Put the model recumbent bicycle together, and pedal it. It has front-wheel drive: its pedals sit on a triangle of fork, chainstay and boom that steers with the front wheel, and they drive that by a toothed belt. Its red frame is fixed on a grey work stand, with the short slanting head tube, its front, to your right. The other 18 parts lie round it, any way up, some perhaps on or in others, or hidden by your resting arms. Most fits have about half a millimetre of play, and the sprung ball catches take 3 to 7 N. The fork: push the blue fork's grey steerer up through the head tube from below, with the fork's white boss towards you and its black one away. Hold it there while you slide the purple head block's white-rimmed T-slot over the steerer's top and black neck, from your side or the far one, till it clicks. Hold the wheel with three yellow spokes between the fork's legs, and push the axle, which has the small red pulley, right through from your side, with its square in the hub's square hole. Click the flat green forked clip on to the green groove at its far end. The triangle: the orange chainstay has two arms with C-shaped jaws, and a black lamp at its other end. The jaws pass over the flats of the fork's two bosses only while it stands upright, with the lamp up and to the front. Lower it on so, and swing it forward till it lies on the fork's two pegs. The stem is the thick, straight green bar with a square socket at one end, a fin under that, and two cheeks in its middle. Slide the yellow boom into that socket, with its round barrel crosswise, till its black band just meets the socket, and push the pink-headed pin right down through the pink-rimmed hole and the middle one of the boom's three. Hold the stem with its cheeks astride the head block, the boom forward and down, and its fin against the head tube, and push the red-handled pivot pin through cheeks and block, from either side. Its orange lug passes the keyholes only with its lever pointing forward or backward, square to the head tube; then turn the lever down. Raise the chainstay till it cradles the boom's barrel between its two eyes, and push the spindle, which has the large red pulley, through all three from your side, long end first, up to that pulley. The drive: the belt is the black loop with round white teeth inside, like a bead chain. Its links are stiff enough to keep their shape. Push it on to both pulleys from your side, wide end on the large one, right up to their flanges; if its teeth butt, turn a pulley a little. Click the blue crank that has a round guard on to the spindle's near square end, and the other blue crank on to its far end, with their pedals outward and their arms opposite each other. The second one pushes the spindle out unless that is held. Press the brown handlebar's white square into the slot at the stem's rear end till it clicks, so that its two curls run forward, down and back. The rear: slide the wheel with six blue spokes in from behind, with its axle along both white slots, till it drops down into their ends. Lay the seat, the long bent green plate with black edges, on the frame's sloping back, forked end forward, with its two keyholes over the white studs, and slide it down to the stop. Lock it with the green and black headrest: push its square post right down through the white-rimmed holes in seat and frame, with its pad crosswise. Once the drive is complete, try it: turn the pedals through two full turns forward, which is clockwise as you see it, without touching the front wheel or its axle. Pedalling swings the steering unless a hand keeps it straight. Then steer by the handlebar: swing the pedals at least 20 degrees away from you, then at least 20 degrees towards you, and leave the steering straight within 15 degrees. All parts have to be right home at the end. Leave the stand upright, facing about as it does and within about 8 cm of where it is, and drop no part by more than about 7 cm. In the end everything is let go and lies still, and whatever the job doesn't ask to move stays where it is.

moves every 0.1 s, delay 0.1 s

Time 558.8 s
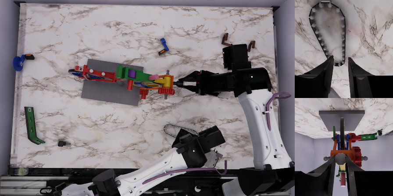C585 R531670277441581504490498401019 L535698226519598492455502411023

L501501497
L499503498
L499503499
L500502500
L500502500
L499502500
hold
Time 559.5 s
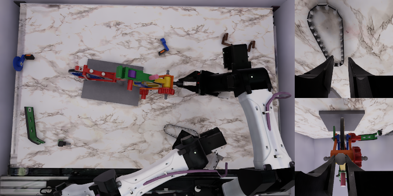C585 R531670277441581504490498401019 L535698225519598491454501411023

hold
hold
L501508499
L503514499499499500500
L504518498498499500500
L506513499
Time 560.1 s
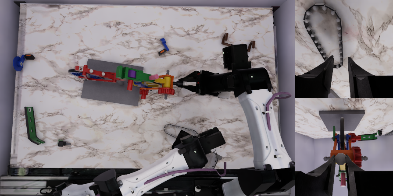C585 R531670277441581504490498401019 L535701225518598490454500411023

L505514499
L504514499
L504514499
L504514499
L504512498
